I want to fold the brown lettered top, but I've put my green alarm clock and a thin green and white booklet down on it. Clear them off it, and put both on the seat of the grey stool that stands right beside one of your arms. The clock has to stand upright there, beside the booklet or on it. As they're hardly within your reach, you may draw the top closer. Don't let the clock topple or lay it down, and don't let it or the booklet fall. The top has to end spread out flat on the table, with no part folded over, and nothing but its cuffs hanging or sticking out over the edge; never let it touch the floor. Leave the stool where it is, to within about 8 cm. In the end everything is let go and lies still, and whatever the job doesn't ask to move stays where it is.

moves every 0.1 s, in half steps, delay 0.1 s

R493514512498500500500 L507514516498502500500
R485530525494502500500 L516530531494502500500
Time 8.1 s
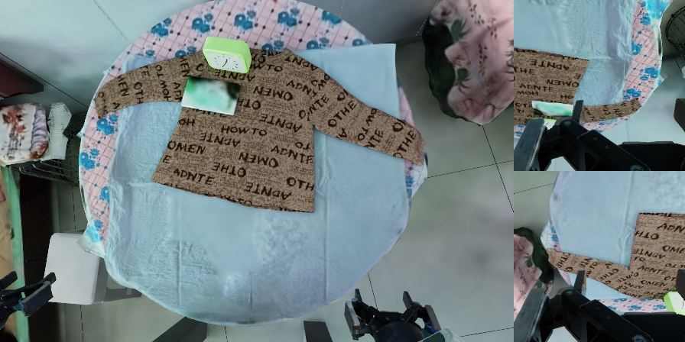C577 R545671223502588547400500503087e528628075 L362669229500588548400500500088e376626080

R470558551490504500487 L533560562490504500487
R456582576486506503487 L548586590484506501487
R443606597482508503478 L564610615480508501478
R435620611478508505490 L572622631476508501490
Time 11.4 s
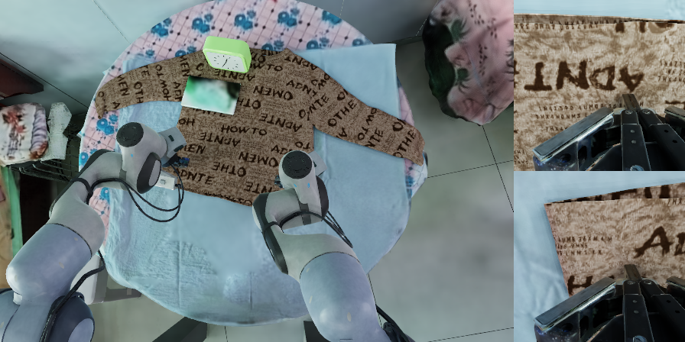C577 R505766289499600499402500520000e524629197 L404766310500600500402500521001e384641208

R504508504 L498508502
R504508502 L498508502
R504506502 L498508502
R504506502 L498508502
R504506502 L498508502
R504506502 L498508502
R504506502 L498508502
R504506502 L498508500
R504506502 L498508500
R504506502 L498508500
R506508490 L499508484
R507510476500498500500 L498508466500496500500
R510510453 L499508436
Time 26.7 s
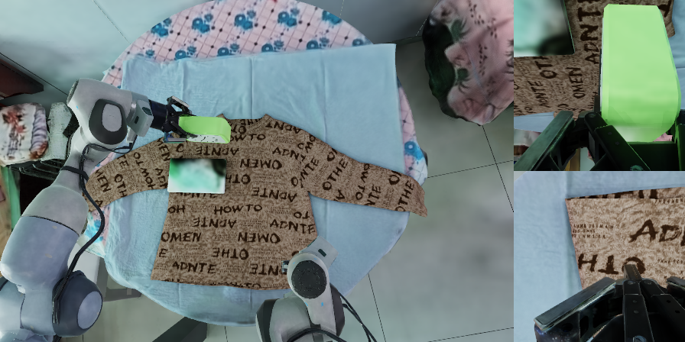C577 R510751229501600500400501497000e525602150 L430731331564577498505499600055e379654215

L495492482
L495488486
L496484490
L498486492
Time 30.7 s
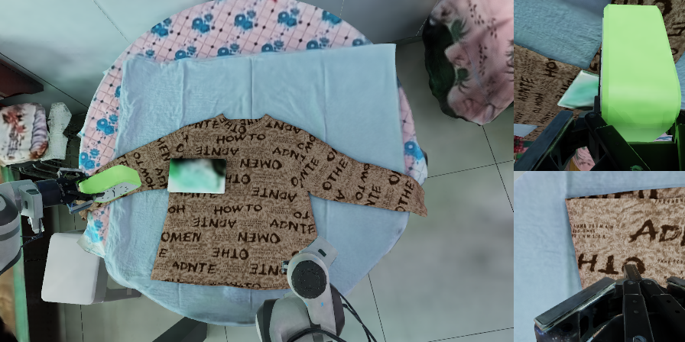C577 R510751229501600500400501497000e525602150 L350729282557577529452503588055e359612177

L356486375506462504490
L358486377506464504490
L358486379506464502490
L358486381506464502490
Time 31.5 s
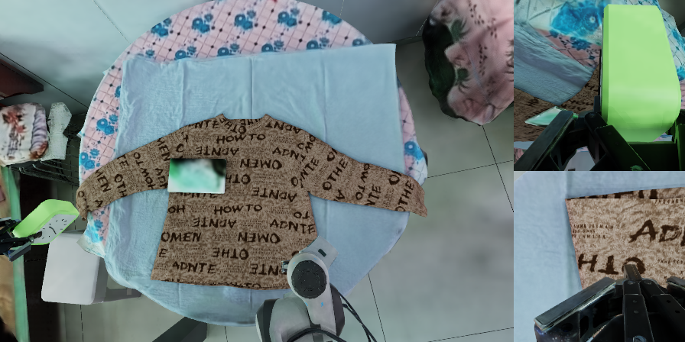C577 R510751229501600500400501497000e525602150 L302728251542578547424501565055e352608163

L364498384504466500490
L365508390504466500490
L359518397504466500490
L355534403504466500490
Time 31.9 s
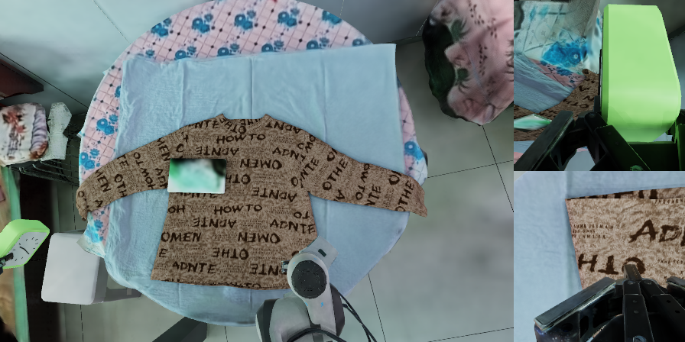C577 R510751229501600500400501497000e525602150 L283728236534578553415501552055e348608160

L349548409504466502490
L352572415504466502490
L356588419504466502490
L372616430504468500490
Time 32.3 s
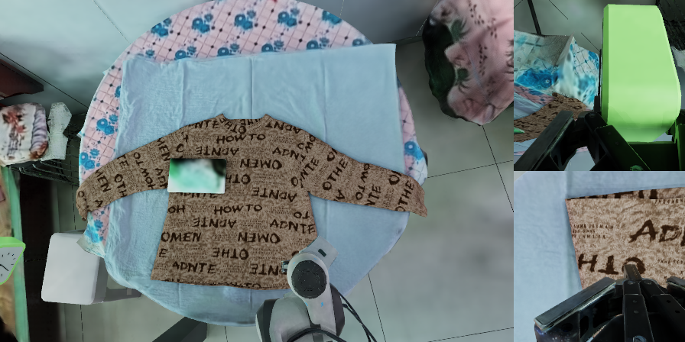C577 R510751229501600500400501497000e525602150 L259736220522577559406501534055e337614163

L385636437502468500490
L412660456502472502490
L433674473502476504490
L451684486500478504490
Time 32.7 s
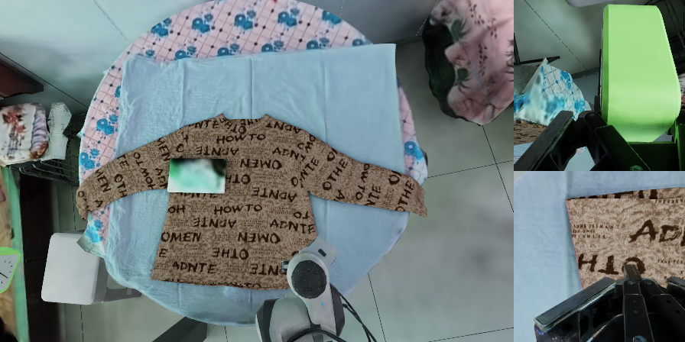C577 R510751229501600500400501497000e525602150 L245757213514576563402502520055e323627169

L460688492498480504490
L464686492498482506490
L463684488498482506490
L465674484498484506490
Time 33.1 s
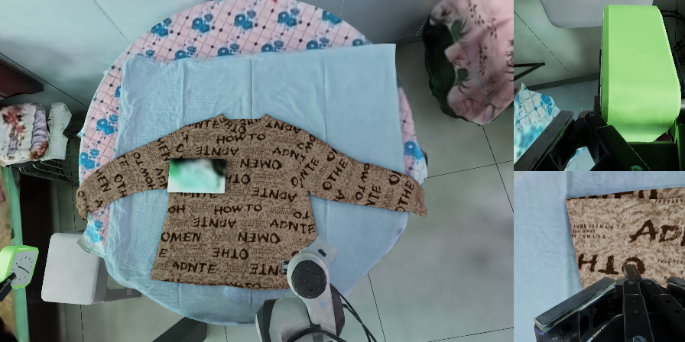C577 R510751229501600500400501497000e525602150 L243786214510576565401503511055e312645174

L467664482498486506490
L471650481496490508490
L475638481496494508490
L477608481496496508490
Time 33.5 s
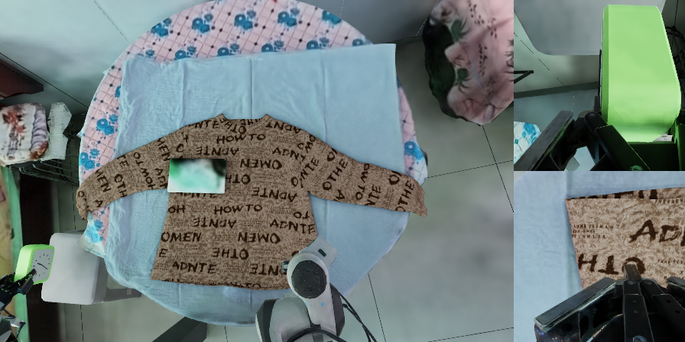C577 R510751229501600500400501497000e525602150 L241810214507576565400503507055e304663175

L479584481496496508490
L479558481496496508490
L481540479496496508490
L483532479496496508490
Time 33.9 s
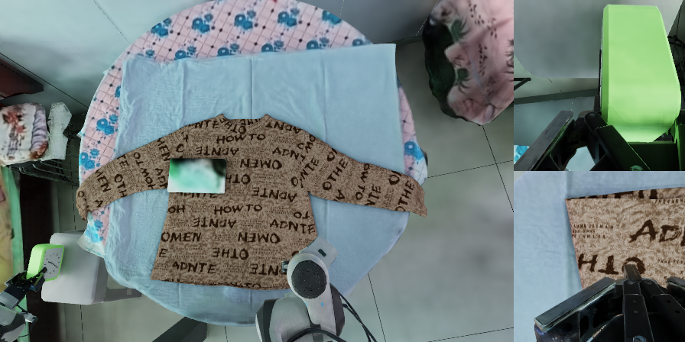C577 R510751229501600500400501497000e525602150 L241821215507576565400504507055e302674175

L485530479496496508490
L489522479496496508490
L489514477496496508490
L491508476496496508490
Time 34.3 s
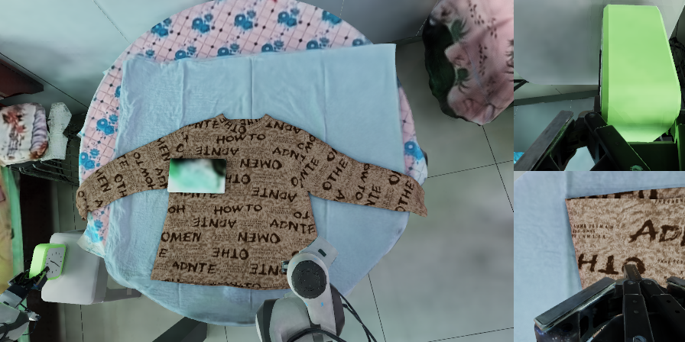C577 R510751229501600500400501497000e525602150 L240825215507575566400503507055e301678175

L491504476496496506490
L493504476494498506490
L493504476494498506490
L495504476494498506490
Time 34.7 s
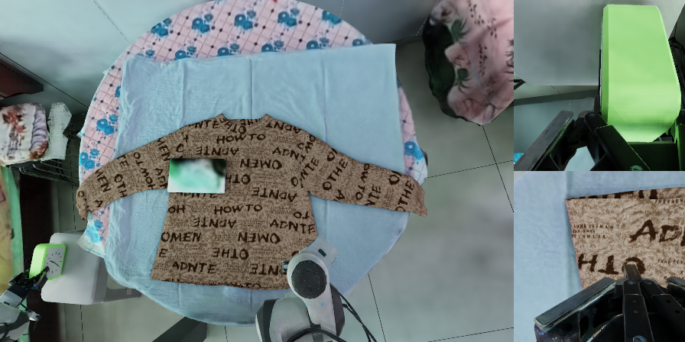C577 R510751229501600500400501497000e525602150 L239825215506575566400503506055e301678174

L497504478494498506490
L501504480496498504490
L505504482
L507504484
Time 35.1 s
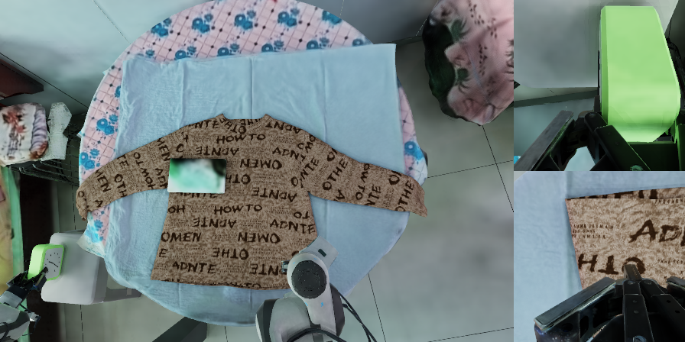C577 R510751229501600500400501497000e525602150 L238825214504575566400501505055e301678174

L507504486
L507504486
L507504488
L507504488
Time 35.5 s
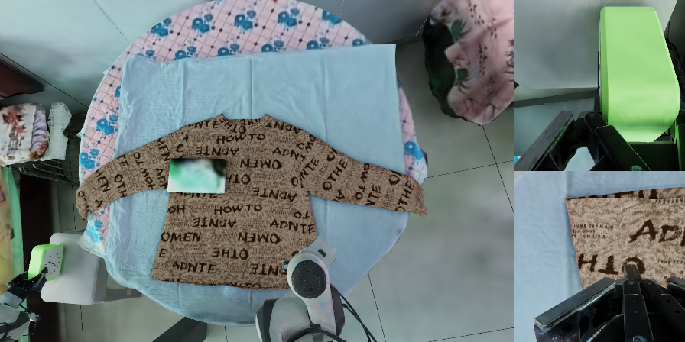C577 R510751229501600500400501496000e525602150 L238825214503575566400500505055e301678174

L507504488
L507504488
L507504488
L507504488
L507504488
L507504488
L507504488496502500534
L507504488496502500534
L507504488496502500534
L510500494498500498526
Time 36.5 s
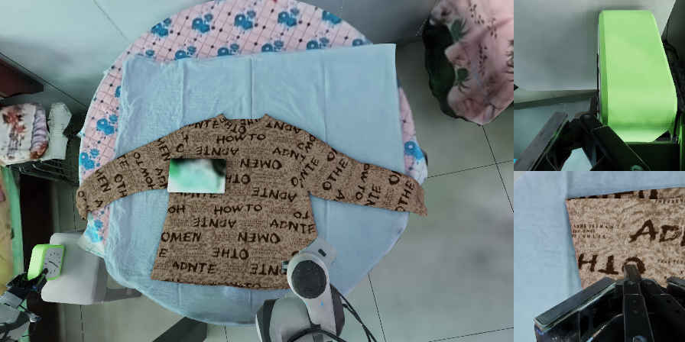C577 R510751229501600500400501496000e525602150 L237825212502577564400499505074e301678174

L512496501500500496514
L508494506
L506492508
L504492508
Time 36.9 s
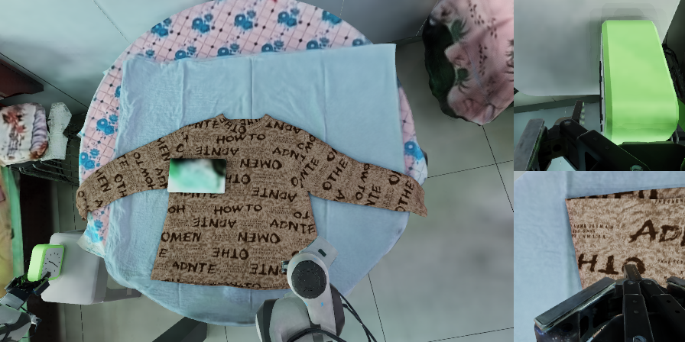C577 R510751229501600500400501496000e525602150 L238826211503577564400499505088e301678174

L504492508
L504492506
L504492506
L504494504
L504496500
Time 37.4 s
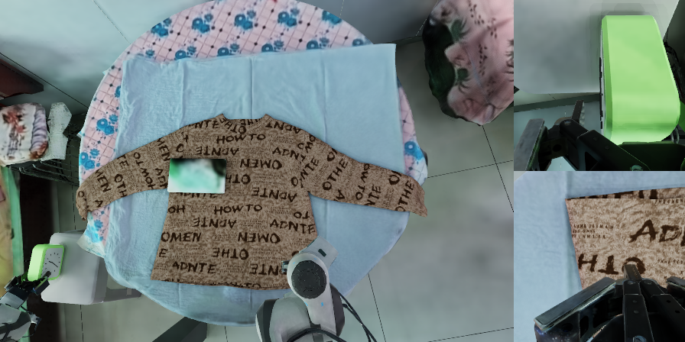C577 R510751229501600500400501496000e525602150 L238825212503577564400499505088e301677174

L503482484
L500466468
L499430442
L498398422
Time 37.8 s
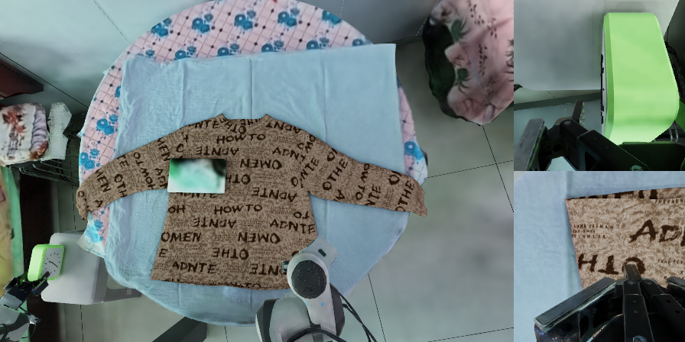C577 R510751229501600500400501496000e525602150 L238822210503577564400500504088e301672173

L501358428
L503328444
L517310473498502498500
L530304495494502496500
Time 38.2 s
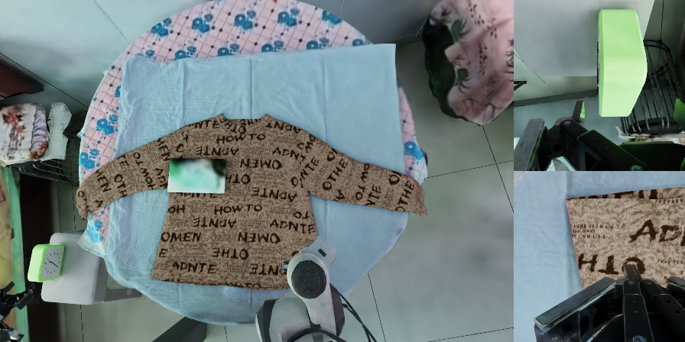C577 R510751229501600500400501496000e525602150 L236801201503577564400500505088e305656171

L543308510490502496500
L549312518486504495500
L551318518484504497500
L547322516482502497500
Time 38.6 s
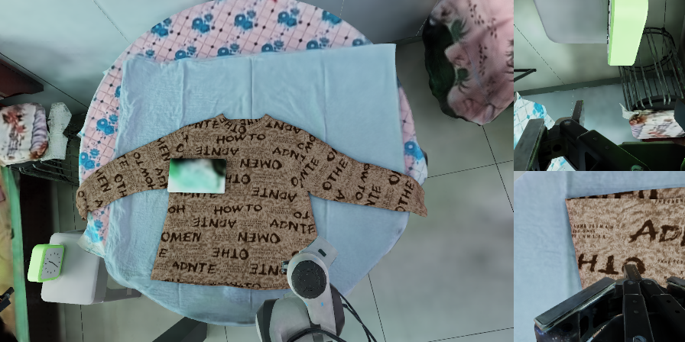C577 R510751229501600500400501496000e525602150 L243773204508579561400505507088e317634169

L555332521480502499500
L565342529480500499500
L588364548478500499500
L605382561478500501500
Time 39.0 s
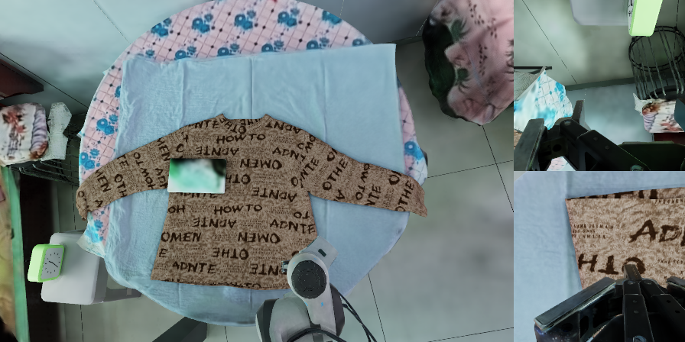C577 R510751229501600500400501496000e525602150 L254749210512584553401510508088e334617165

L620410572478502501500
L626428578480502501500
L628448580480500503500
L624460584480500503500
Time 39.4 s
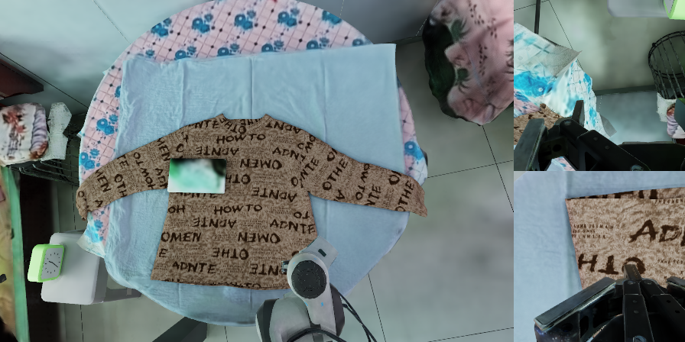C577 R510751229501600500400501496000e525602150 L276738222518588543402516508088e350607159

L624472588482500505494
L623478592484500505494
R485498519502500502500 L619488596484500505493
R472496537504502504500 L617492599486500505500
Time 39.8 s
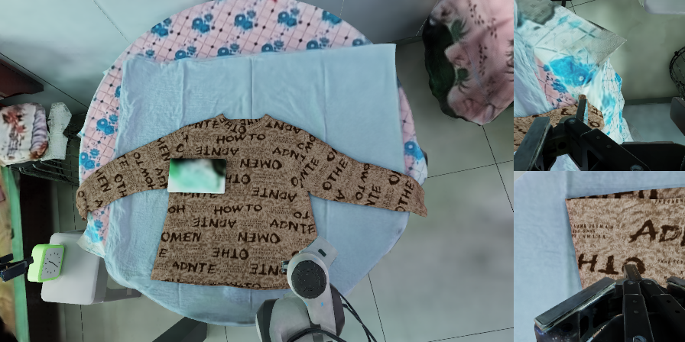C577 R510751229501600500400501497000e525602150 L301736235521592534402520508082e359604156

R445494567508502506500 L615496601486500505500
R424494590512502507500 L615498605486500505500
R409502604512500507500 L615500607488500505500
R403510611512500509500 L614500613488500505500
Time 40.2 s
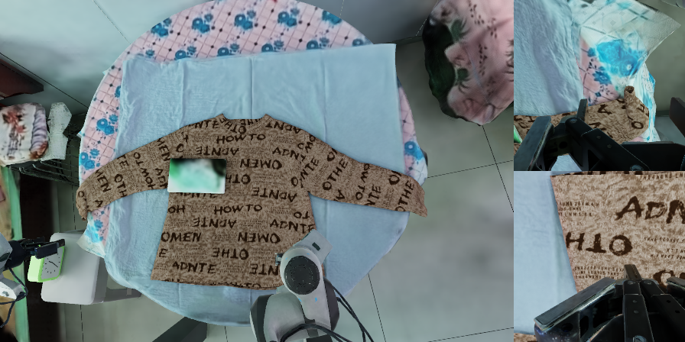C577 R503746238499600506400499497000e524603152 L324737248524594525403523507081e363604158

R401516615512502509500 L614504617488500505500
R403520617513502511500 L612508623488500503500
R404522619513502511500 L612512633488500503494
R404522619511500512500 L613518639488502501494
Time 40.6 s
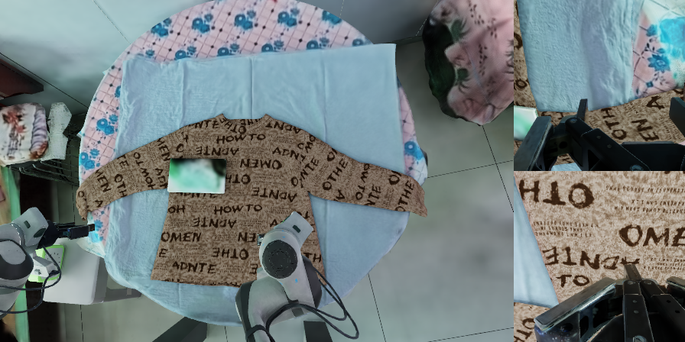C577 R490744253496599514400496498000e522605161 L347738259526595517403525506081e367605163

R402524619510502510500 L617520643486502501493
R402526619512502509500 L621520644486502499500
R404532621512502509500 L625520646486502497500
R408538621512502509500 L629520648486502497500
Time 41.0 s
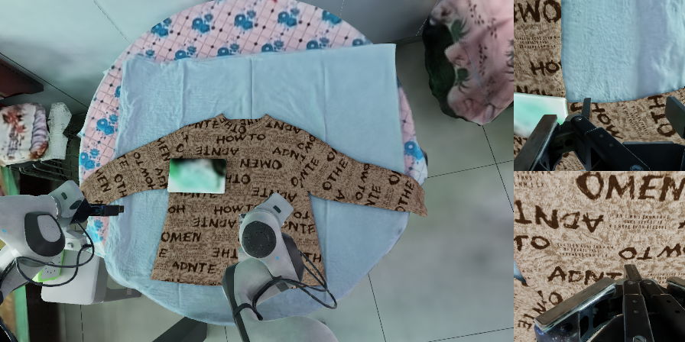C577 R476743268492597521400492498000e519610172 L369740273527596509404527505074e371609173

R410546620512502509500 L631522646486502497500
R410550622514502509500 L633526646488500497500
R410558622514502509500 L625544636490500496500
R410562620514502509500 L618564624492500498500
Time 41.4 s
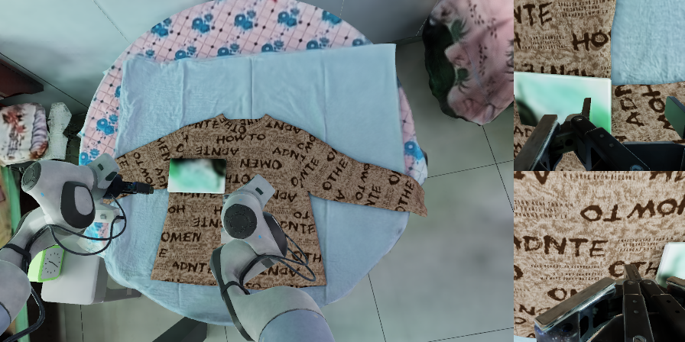C577 R463745283488595528401488498000e514617182 L391742287530595501405530503074e375616186

R421564608512500507500 L585574598
R432562595510500506500 L560578577
R457554568506500504500 L527556561
R476544545 L505530554
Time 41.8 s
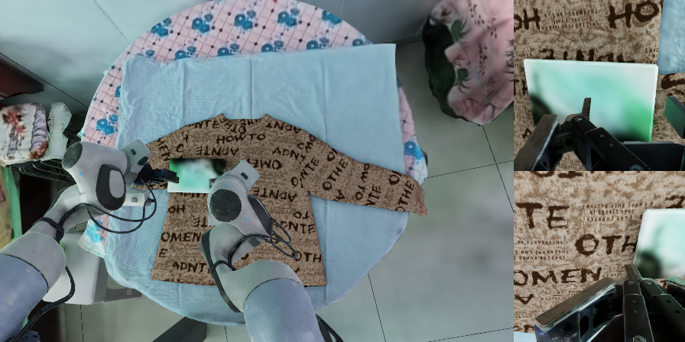C577 R453749296485593532401485498000e509625190 L404753293531595496405531503074e378624195

R489536527 L494508550
R497530516 L492498548506498500500
R499528512 L492498546506498500500
R498526510 L492500544
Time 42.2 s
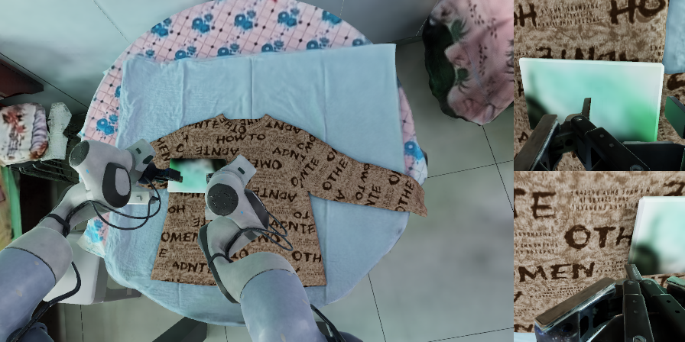C577 R452751298485593533401485498000e508628193 L404754294531595497405531503074e379626198

R496522506 L494502538
R496514504 L495506530
R498504502 L499506520
L502504510
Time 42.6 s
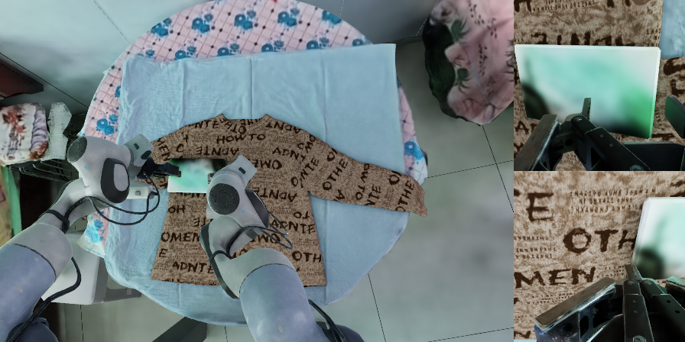C577 R452754299485593533401485498000e507630194 L403754298531595499405531503074e378627199

R502494500 L504500502
R502494498 L504496498
R504496496 L502494496
R504496496 L500494496
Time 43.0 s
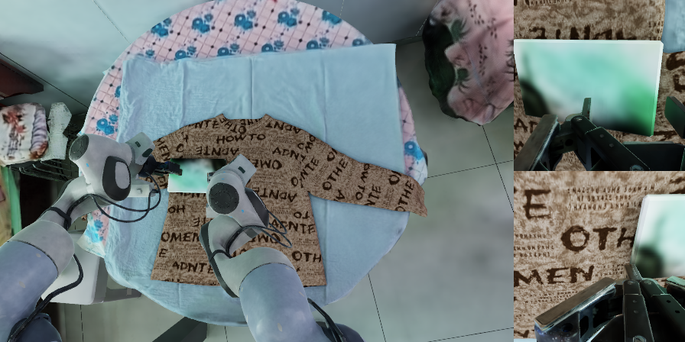C577 R451754300485593534401485497000e507630195 L404754300531595499405531503074e378629200

R504496496 L498496494
R504496496 L498496494
R504496494 L498496494
R504496494 L498496494
R504498494 L500496494
R504498494 L500496494
R504500494 L500498494
R504500494 L500498494
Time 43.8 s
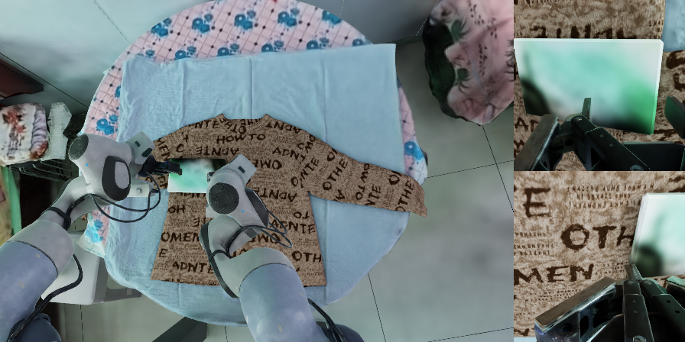C577 R451753300485593534401485497000e507630194 L404754300531595499405531503074e378629200

R504500494 L500500494
R502500496 L500500494
hold
hold
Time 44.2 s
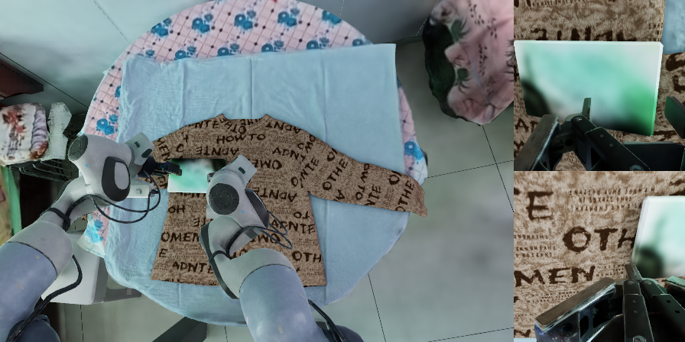C577 R452753299485593533401485497000e507630194 L404754299531595499405531503074e378628200

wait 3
R500522502 L500520504
R500542504 L500538506
R500558506 L500554508
R496570510 L502564510
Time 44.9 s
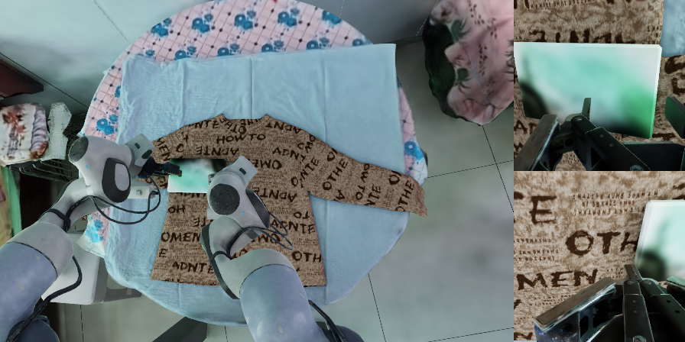C577 R453756298486594532401486498000e507631195 L403756298531595499405531502074e378629200

R491568512 L503566512
R487562515 L503560514
R485542519 L503542516
R483524521506500502500 L503526518
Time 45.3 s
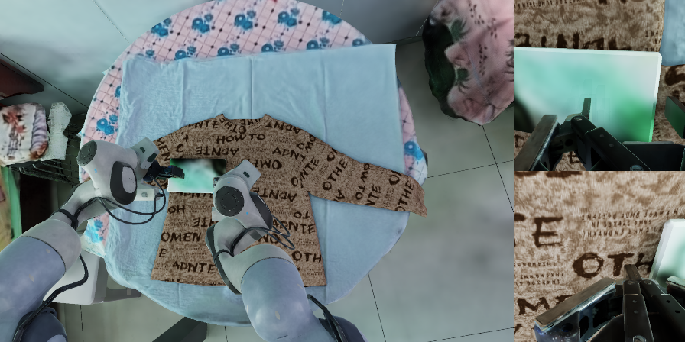C577 R454764297486594531401485498000e506634197 L403763297530595499405530501074e378631202

R483512523506500502500 L503514520
R485508523506500502500 L503510520502504498500
R485508521 L503510518
R487510521 L505510512
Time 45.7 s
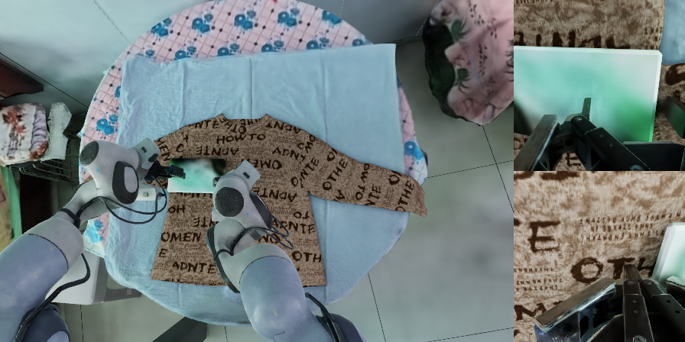C577 R453764297486594532401485499000e505635198 L403764299530595499405530502074e378633203

R489510517 L502508506
R491510512 L502508500
R494508508 L502508498
R498504504 L502506498
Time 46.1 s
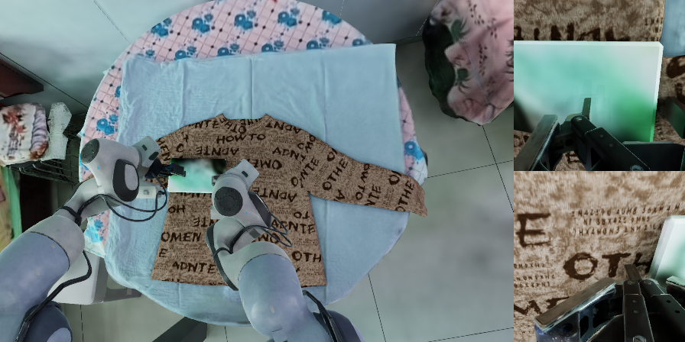C577 R452765300485593534401485498000e504637198 L403764300530595499405530503074e378634204

R502504498 L502506498
R502504496 L502506498
R504504496 L502504498
R502504496 L502504498
R504504496 L502504498
R502502496 L502504498
R504502496 L502504498
R502502496 L502504498
R502502496 L502504498
R502502496 L502504498
R492502496 L502506498
R480500497 L502510498
R468500498 L502508498
R456500498 L502508498
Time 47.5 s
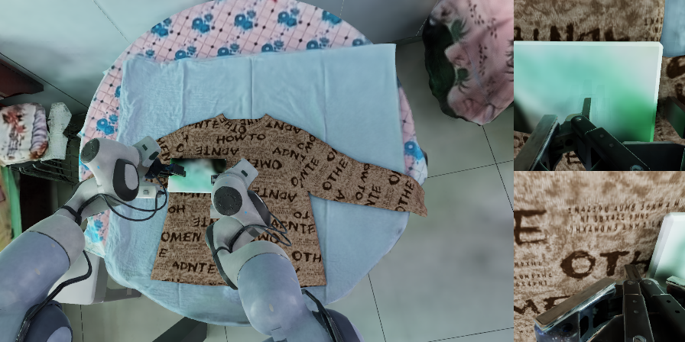C577 R451765300485593534401485498000e503637199 L403765300530595499405530503074e378634204

R450500498 L502508498
R448504500 L502508498
R462506504 L506508498500500496500
R476508505 L510506498
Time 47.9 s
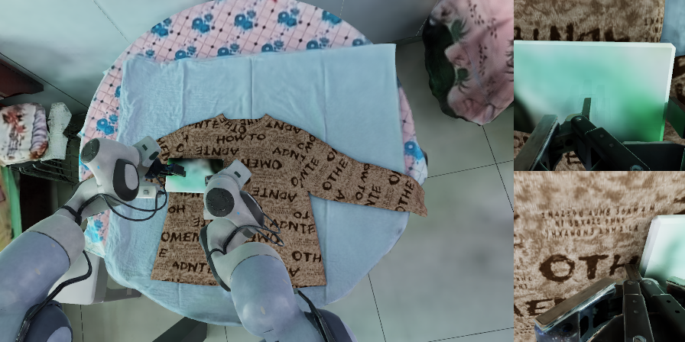C577 R446765299485593534401485498000e501638198 L403765300530595499405530504074e378634205

R478508505 L514500497499500486500
R478508505 L518492497499500476500
R478508505 L518484497498500462500
R478506505 L520478497498500454500
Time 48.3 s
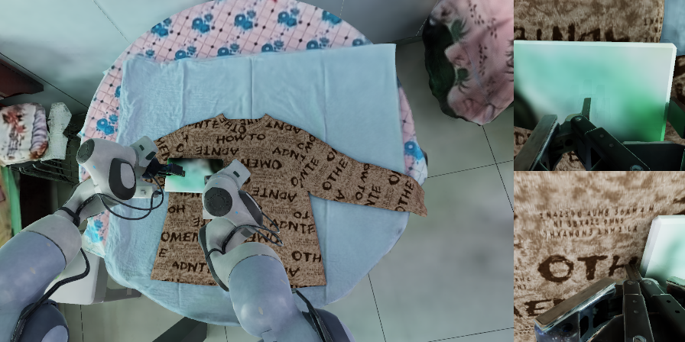C577 R446765299486593534401485498000e501638198 L403764300538592499408538504074e374635205

R478506505 L520474497495500446500
R478506505 L520470497495500444500
R478506505 L520468497495500442500
R478506505 L518468497495500444500
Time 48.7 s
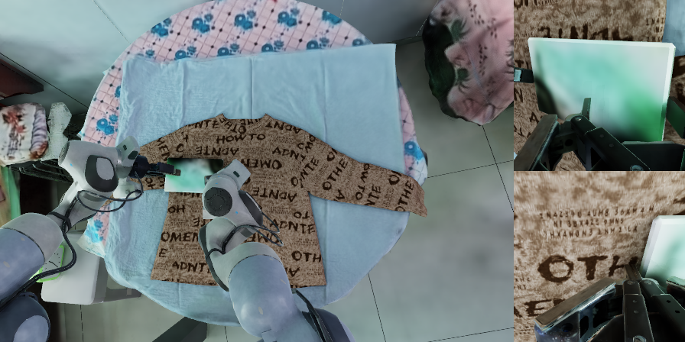C577 R446765299486593534401485498000e501638198 L402760300561579498421561503074e364638206

R478506505 L520474497496500458500
R478506505 L520474497496500462500
R478506505 L520472497498500464500
R478506505 L520472497498500466500
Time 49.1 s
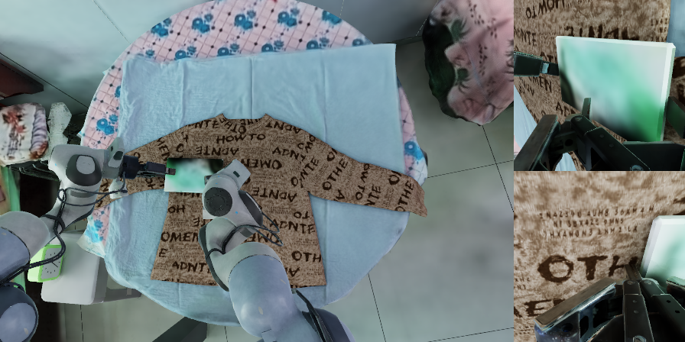C577 R446765299486593534401485498000e501638198 L401758300577564497436577503074e355643208

R478506503 L518470497496500464500
R478506503 L518466497496500462500
R478506503 L518470497497500472500
R480506503 L514476499497500482500
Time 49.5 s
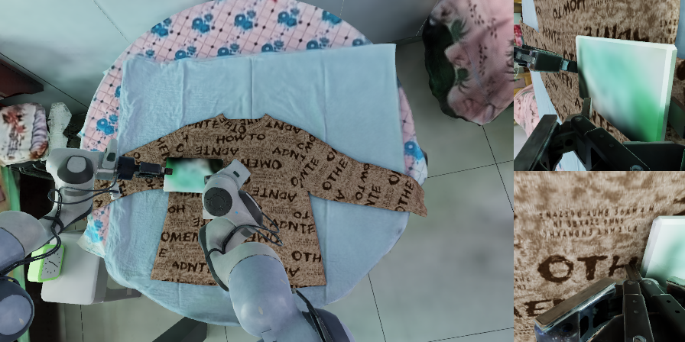C577 R446765299486593534401485498000e501638198 L401757300585552497448585502074e350647208

R480506503 L514480499498500492500
R480506503 L514478499
R480506503 L514480497
R480506503 L514480495
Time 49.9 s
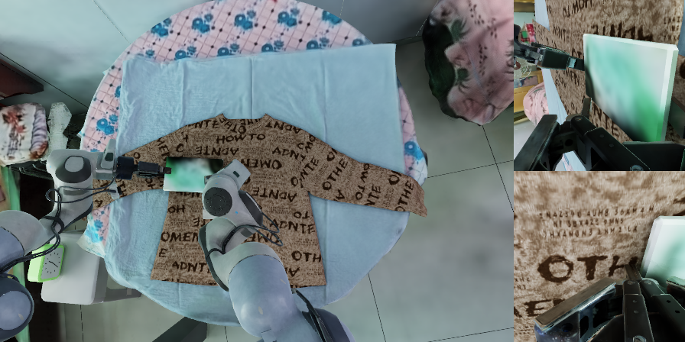C577 R446765299486593534401485498000e500638198 L402756301588547497453588502074e348650209

R480506503 L512484493
R480506503 L506486492
R480506503 L502490492
R480506503 L500494492
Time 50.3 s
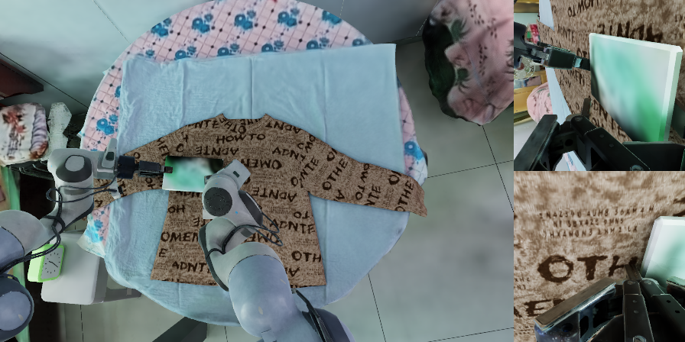C577 R446765299486593534401485498000e500638198 L403754301589546497454589503074e349649209

R480506503 L500496492
R480506503 L500500492
R480506503 L500504492
R480506503 L498506494
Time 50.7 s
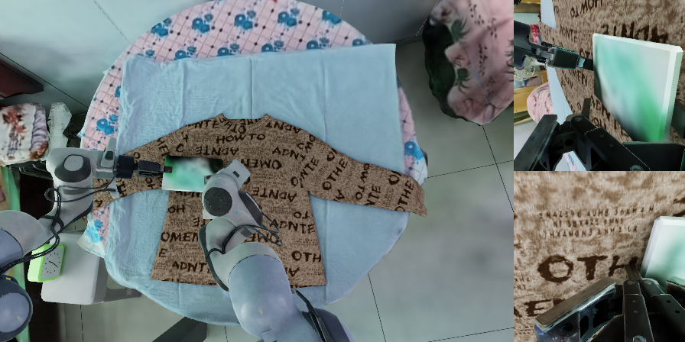C577 R446765299486593534401485498000e500638198 L403753300588546497454589502074e349648208

R480506503 L498506496
R480506503 L498504500
R480506503 L498502502
R480506503 L498502504
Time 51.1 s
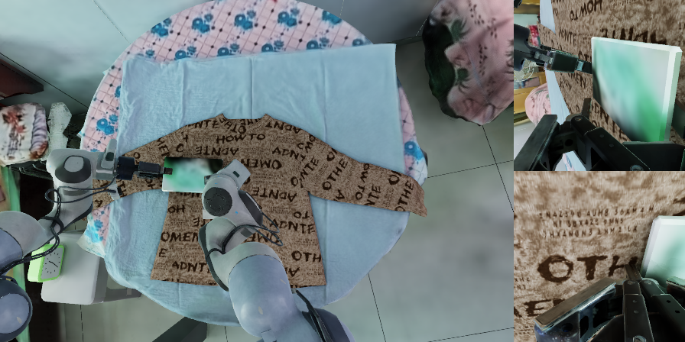C577 R446765299486593534401485498000e500638198 L403754299588547496453588501074e349648208

R480506503 L498502504
R480506503 L498502504
R480506503 L498502504
R482506503 L498502504
R482506503
R482506503
R482506503
R484506503
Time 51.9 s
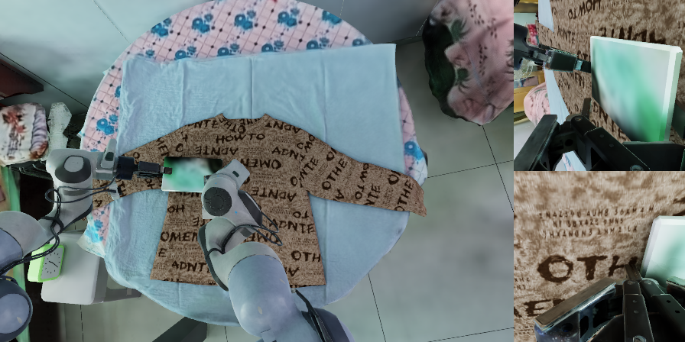C577 R446765300485593534401485498000e500638198 L403754300588548497452588501074e349648208

R484506501
R486506501
R486506501
R486506501
R486506501
R486506501
R486506501
R486506501
R486506501
R486506501
R486506501 L496494500500500494482
R486506501 L492490498499500488482
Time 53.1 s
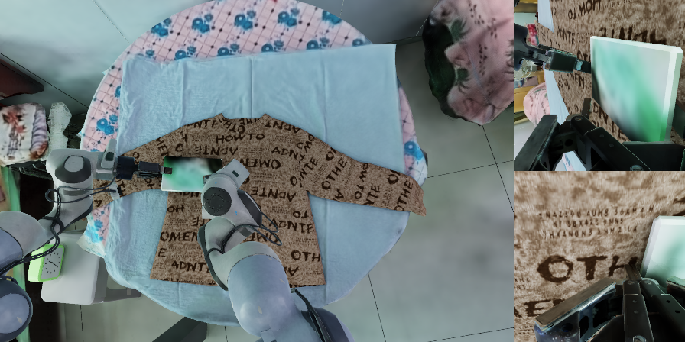C577 R445765300485593534401485498000e500639198 L403754300588548497452588501074e349648208

R486506501 L490486498501500484469
R486506501 L488484499501502480483
R486506501 L490484500501502478472
R486506501 L492486504503502476485
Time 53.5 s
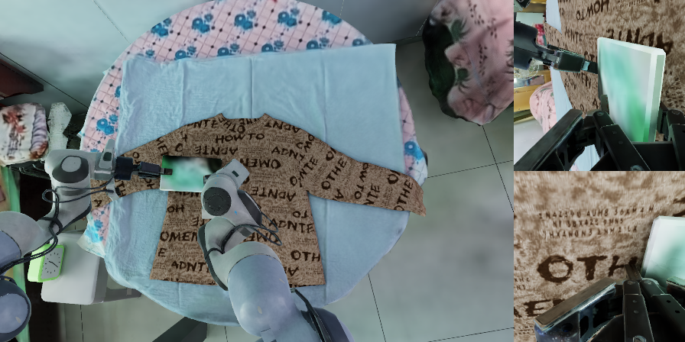C577 R445765300485593534401485498000e500639198 L403752299590543496456590500042e348648208

R488506501 L498488506503500476473
R488506501 L502490506503500476486
R488506501 L500494506503500482472
R488506501 L498498506503500486485
